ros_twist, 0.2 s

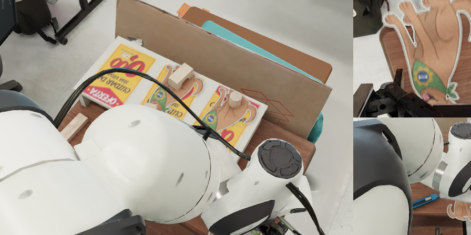R 494 -214 33, 1 0 -100, 17 98 0, 82. Camera 173 -236 962, 43 28 -86, 55 -83 0

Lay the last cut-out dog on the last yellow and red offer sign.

twist: {linear: {x: -0.001, y: 0.001, z: -0.033}, angular: {x: 0.00, y: 0.00, z: 0.00}}
gripper: {position: 0.082}
